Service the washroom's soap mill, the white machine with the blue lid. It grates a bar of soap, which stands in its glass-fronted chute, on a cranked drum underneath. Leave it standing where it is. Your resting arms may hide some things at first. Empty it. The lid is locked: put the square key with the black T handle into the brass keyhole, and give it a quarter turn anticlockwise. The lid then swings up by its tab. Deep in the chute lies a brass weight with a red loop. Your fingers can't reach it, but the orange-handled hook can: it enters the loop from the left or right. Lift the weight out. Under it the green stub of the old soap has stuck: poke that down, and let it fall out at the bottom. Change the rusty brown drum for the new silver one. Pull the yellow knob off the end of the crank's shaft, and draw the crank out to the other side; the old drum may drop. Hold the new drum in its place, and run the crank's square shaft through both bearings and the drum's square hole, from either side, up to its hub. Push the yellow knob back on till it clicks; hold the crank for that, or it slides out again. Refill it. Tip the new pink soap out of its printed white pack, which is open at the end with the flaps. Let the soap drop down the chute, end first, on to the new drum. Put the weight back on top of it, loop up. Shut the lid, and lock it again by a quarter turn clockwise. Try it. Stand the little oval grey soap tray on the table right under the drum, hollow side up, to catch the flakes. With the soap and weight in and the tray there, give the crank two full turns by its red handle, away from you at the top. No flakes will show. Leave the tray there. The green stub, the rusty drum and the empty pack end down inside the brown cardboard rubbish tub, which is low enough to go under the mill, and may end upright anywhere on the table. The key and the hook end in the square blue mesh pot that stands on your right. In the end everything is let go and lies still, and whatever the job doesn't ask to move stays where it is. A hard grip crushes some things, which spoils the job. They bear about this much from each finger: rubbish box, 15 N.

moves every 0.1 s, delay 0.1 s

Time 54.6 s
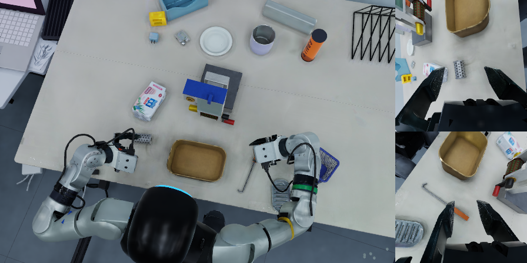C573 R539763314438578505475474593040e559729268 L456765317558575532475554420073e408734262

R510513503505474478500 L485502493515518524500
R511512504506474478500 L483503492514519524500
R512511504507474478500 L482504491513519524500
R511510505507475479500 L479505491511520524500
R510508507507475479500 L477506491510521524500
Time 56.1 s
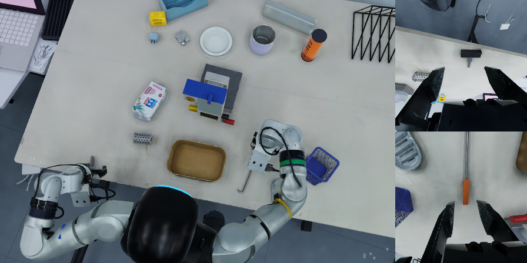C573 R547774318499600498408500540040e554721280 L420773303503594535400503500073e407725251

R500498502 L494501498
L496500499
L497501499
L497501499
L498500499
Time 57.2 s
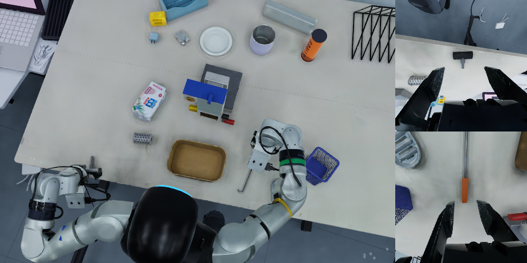C573 R547773319500600499408500540040e554721280 L417773303500594535400500501073e407726250

R502515501 L500518502500497499500
R502514500500500502500 L500515501e500500500
R501512499 L500512500e499496500
R500511499 L500510501
R499510499 L502509503
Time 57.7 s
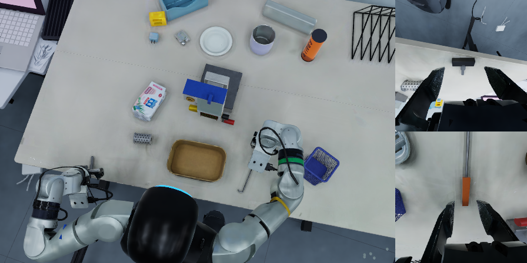C573 R547778320498600501408498539040e553722281 L417779303500594534400501498073e407728251

R500510499 L501509502
R500510498 L500509501
R500509498 L500508501
R499506498499501500460 L501505501500500500460
R500504499499501500460 L501503500500500500460
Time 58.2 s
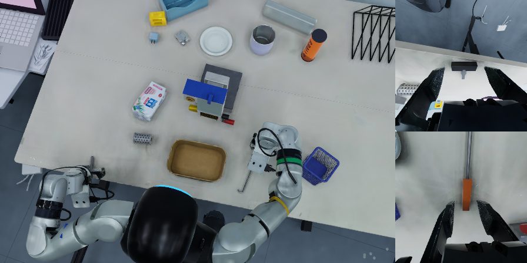C573 R547781320498600501408498539033e552723282 L417782304501594535400501498066e408729251

R499503498499501501475 L501501500500500500475
R499503498499500501488 L501501500500501500488
R499502499499500500488 L501501500500501500488
R499502499499500500488 L501501500500501500488
R499502499
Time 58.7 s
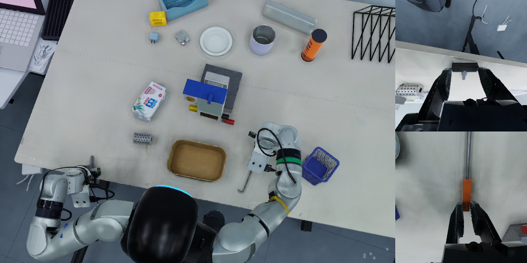C573 R547781320498600500408498539013e552724282 L417783304501594535400501498045e408730251

R499502499
R499502499
R499501499
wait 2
R500486500501500500490 L503486501
R500471500 L506472502
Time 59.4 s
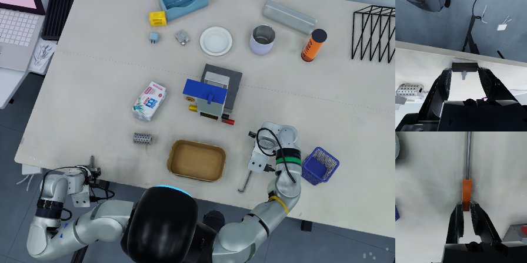C573 R547781319499600500408499539013e552723281 L417782304500594535400501498045e408729252

R500462508510498497490 L531472515503501493490
R500460516519496495490 L555480528506502486490
R501458521527495492490 L570484530505504483490
R501456523530495490490 L571484525501505484490
R500451524533496488490 L568480517498506486490
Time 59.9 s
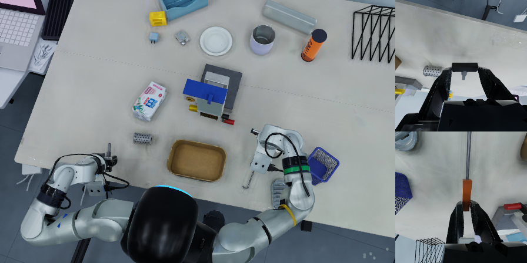C573 R549768322506598519406499535013e558719274 L435773313514591539401513505045e405725262

R499447524535497488490 L564478512497506488490
R498443522536498488490 L554479505495505490490
R499439521537499488490 L545482501494504493490
R498437519537500488490 L536486497493504496490
R499435517537501488490 L531488495493504498490
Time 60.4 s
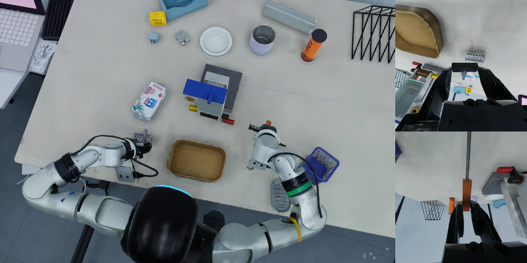C573 R548748330520576562405500531013e563717265 L462761320532587537405527518045e408718283

R498434514537502488490 L531488492491505500490
R499432511537503488490 L533484493492507502490
R499435508535504489490 L535479496493508506490
R500439506533505489490 L536476498494509510490
R500447504529504490490 L530476504496506514490e546476541
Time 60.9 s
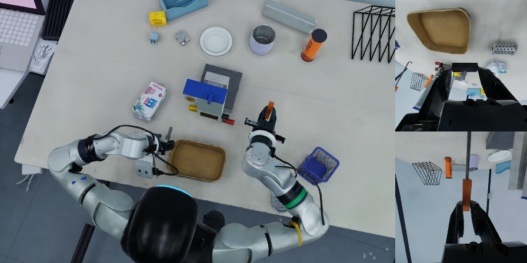C573 R546725336530533589405501532013e564718263 L480751318536589527409528530045e420721300

R500453502525504491490 L522478509498503516490e539457529
R502467500517503494490 L512481518501497517490
R502480499510502497490 L510483521501495516490
R503488499505502499490 L505482525503492512490
R503491499503502499490 L503481526505491509490
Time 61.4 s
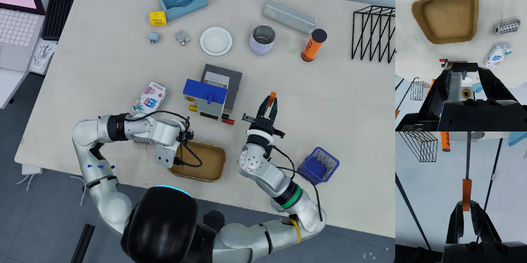C573 R545713338534509594406501534013e563719265 L489741323519594528407509535045e436707312

R503492499503502499490 L501488517503494505490
R503492499503501499490 L501492509502497501490
R503493499 L501494503
R502494499 L503492502
R501497499 L502492502
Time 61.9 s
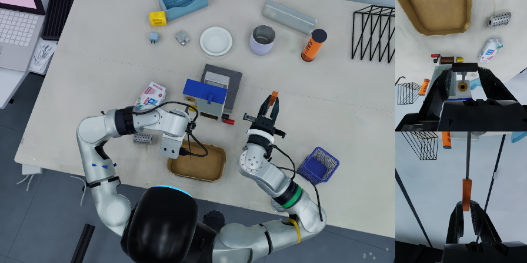C573 R546711337536507593407501536013e563719265 L489738329508594532404498528045e441701312

L502492502
L502493502
L502495501
L501497501
hold
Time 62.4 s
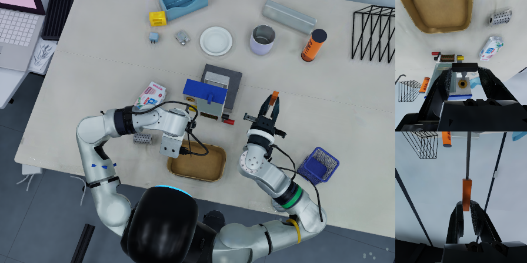C573 R546711337536506593407501536013e563719264 L490737330509594533404499528045e441700312

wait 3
L502498503499498500490
L503497506498498500490
L503498506498498501490
L501501503e504492498
Le502492498
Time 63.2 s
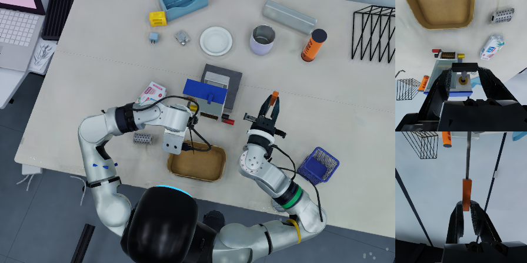C573 R546711337536506593407501536013e563719264 L491735332509594533403500526045e443699312

L500503502
L500504505
L502502507
L502502507e505491498
L501502505e503491497
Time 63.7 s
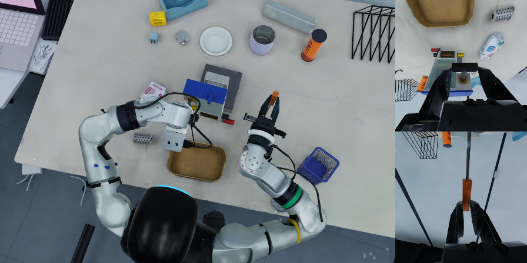C573 R546711337536506593407501536013e563719264 L492735333508594532403500525045e444697312

L499503502
L499503501
hold
hold
hold
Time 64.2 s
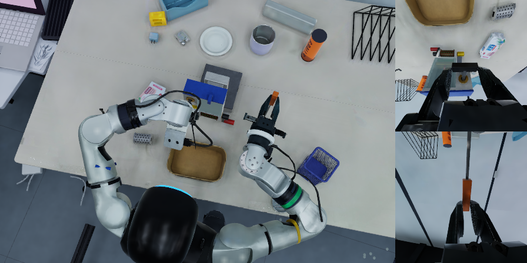C573 R546711337536506593407501536013e563719264 L492735334508594532403499526045e445695311

L501501504
L502501508
L502501510
L502501511e508493498
L501502507e505493498
L500502504
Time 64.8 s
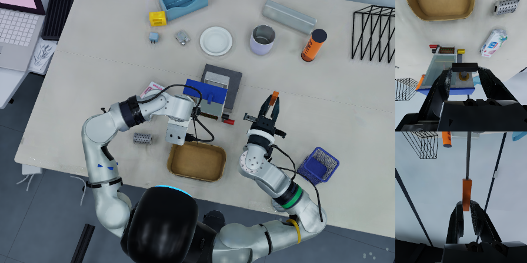C573 R546711337536506593407501536013e563719264 L493735337508594532403499526045e446695311

L500502501496499489490
L500501500494500479490
L501501499493500473490
L502501499493501473490
L502501499493501473490
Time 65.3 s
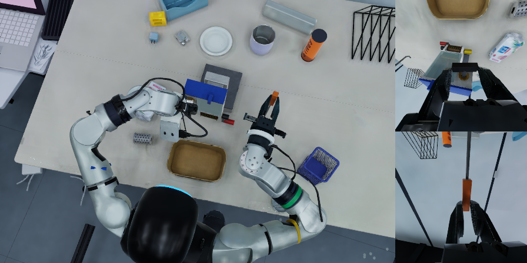C573 R546711337536506593407501536013e563719264 L493735338532591524407527524045e438696310

L502501499493502473490
L502501499493502473490
L502501499493501472490
L502501499493501472490
L502500499493501472490
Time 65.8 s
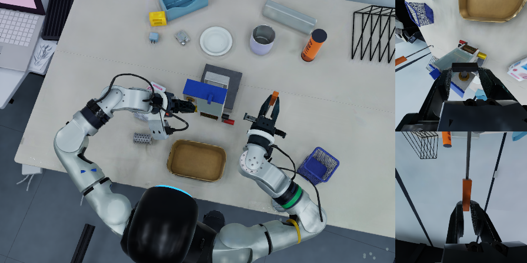C573 R546711337536506593407501536013e563719264 L494735337569571514428567518045e428703307

L502500499493502472490
L502500499493501472490
L502499499493501472490
L502499499493501472490
L502499499493502472490e501528501
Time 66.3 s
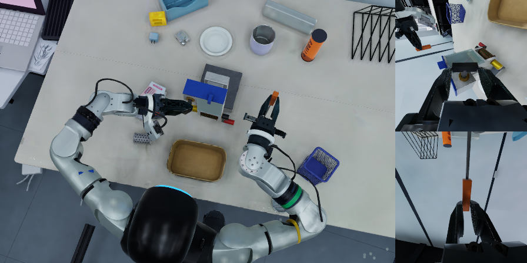C573 R546711337536506593407501536013e563719264 L494735337592539507460591509045e423711305

L502499499492501472490e504531501
L502498499493501472490
L502498500494501472490
L502500500496501482490
L502500500499500493490
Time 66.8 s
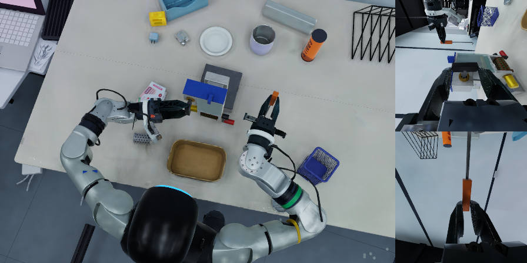C573 R546711337536506593407501536013e563719264 L494734337600493504507600495046e425723305

hold
hold
hold
hold
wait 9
L501500500500500499519
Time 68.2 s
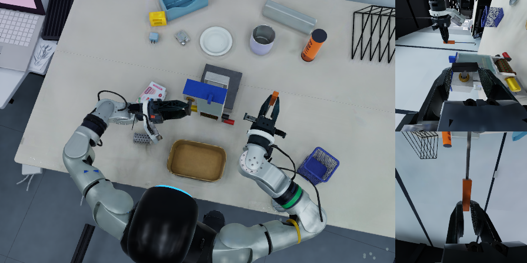C573 R546711337536506593407501536013e563719264 L494734337599490504511599494046e425725305

L501500500500500499519
L501500498500500499512
L501499498
L500499498
hold
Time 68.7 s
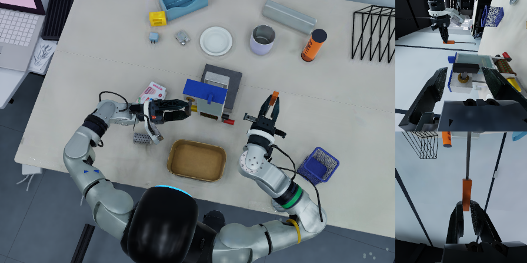C573 R546711337536506593407501536013e563719264 L495734337599489504511599495063e425725305

hold
L484501499
L469503498
L467504490494498492472
L474502482488496483472
L487494478484495476484
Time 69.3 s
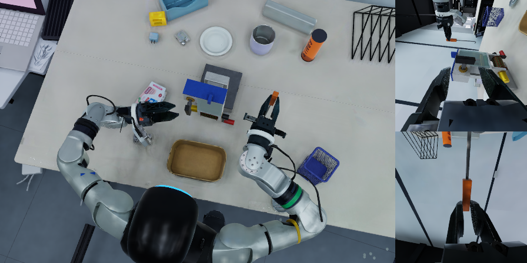C573 R546711337536506593407501536013e563719264 L486735337599486507514599493051e422725302

L496485480483493473500
L504480484481492473500
L509479486479491474500
L516478490478490476500
L520479492476490478500
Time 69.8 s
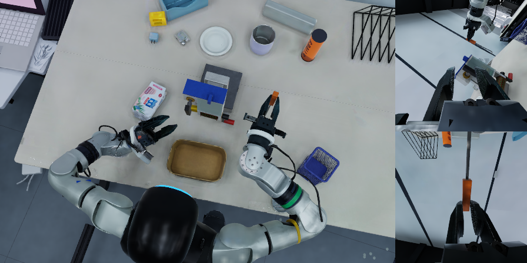C573 R546711337536506593407501536013e563719264 L484730328584453529554577467035e416731293

L525481495474490480500e508526491
L528485496473490482500e516533493
L527486500474489484500
L527489502475489487500
L524495504477489490500
